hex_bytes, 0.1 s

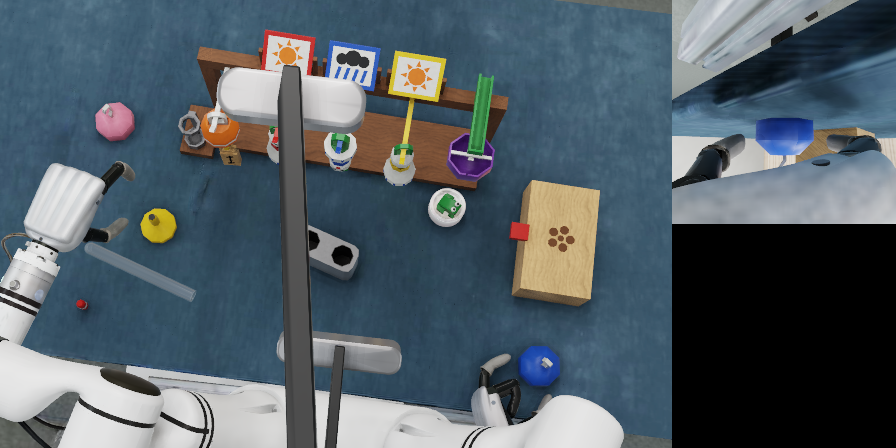R 298 1327 104, 63 49 60, -69 0 73, 76, tips -4 77 141, -13 143 153, -14 79 81, -30 80 71, -46 83 61. L -295 1114 335, 62 74 27, 21 -49 85, 54, tips 2 82 134, 19 131 150, 18 80 81, 34 81 71, 54 79 71. Camera 1354, 0 97 26, 100 0 0

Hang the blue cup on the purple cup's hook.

7F67FE8318008008002938008008008008008008008008008008008008008008008008008008008008005D4800800800800800800800800800800800800800800800
